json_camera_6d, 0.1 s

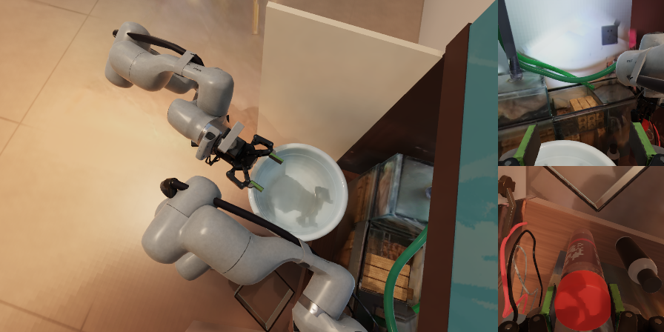R 238 488 873, 2 31 95, -5 -95 31, 53. L 64 28 703, 82 55 -15, -57 79 -23, 88. Camera 1310, 0 -30 -95
{"right": {"position": [0.238, 0.488, 0.873], "rotation": [-0.998, 0.056, 0.002, -0.053, -0.949, 0.310], "gripper": 0.053}, "left": {"position": [0.064, 0.028, 0.703], "rotation": [0.009, -0.269, -0.963, -0.569, 0.791, -0.226], "gripper": 0.088}}

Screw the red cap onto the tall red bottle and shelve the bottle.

{"right": {"position": [0.243, 0.489, 0.869], "rotation": [-0.999, 0.048, -0.001, -0.046, -0.950, 0.310], "gripper": 0.014}, "left": {"position": [0.065, 0.028, 0.703], "rotation": [0.012, -0.272, -0.962, -0.568, 0.790, -0.231], "gripper": 0.087}}
